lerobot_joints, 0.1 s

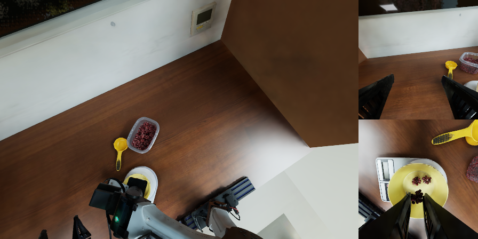R joints 46 93 65 -50 -1 -1, 226 -6 98, 13 17 -98, 73 -68 -2, 20. L joints -4 1 1 -6 2 6, 242 228 175, 99 -8 -11, -9 -99 -9, 96. Camera 229 -204 718, 26 -14 -95, -48 -88 0
{"right_j1.pos": 45.9, "right_j2.pos": 92.5, "right_j3.pos": 64.6, "right_j4.pos": -50.1, "right_j5.pos": -0.8, "right_j6.pos": -0.6, "right_grip.pos": 21, "left_j1.pos": -3.6, "left_j2.pos": 0.6, "left_j3.pos": 1.1, "left_j4.pos": -6.2, "left_j5.pos": 1.6, "left_j6.pos": 6.4, "left_grip.pos": 100}

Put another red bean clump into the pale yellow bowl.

{"right_j1.pos": 46.9, "right_j2.pos": 93.7, "right_j3.pos": 61.0, "right_j4.pos": -46.8, "right_j5.pos": 0.5, "right_j6.pos": 1.2, "right_grip.pos": 20, "left_j1.pos": -3.6, "left_j2.pos": 0.6, "left_j3.pos": 1.1, "left_j4.pos": -6.2, "left_j5.pos": 1.6, "left_j6.pos": 6.4, "left_grip.pos": 100}
